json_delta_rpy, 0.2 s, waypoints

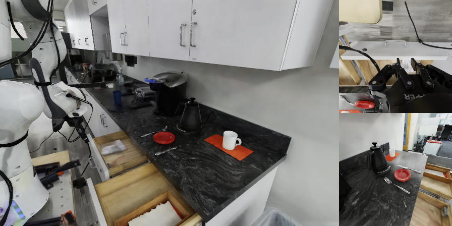R 225 391 220, 25 1 -97, -4 100 0, 38. Camera 176 -563 725, 51 78 -37, 84 -54 2

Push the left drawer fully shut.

{"arm": {"position": {"x": 1.6, "y": 3.4, "z": -42.7}, "rotation": {"roll": -0.3, "pitch": -0.3, "yaw": -0.2}}}
